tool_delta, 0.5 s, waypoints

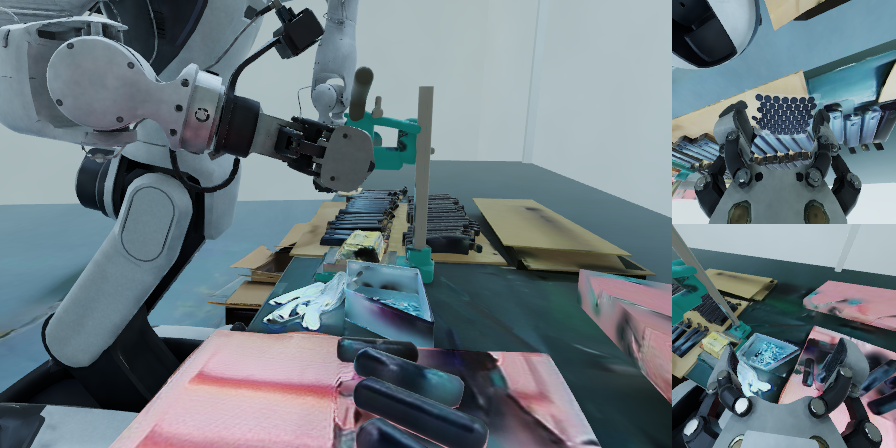R 21 53 487, 92 28 27, 28 1 -96, 120. L -13 219 1283, 0 100 -1, 45 1 89, 82. Camera 268, 0 25 97, 100 0 0

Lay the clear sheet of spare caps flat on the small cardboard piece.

L548673497499500467484
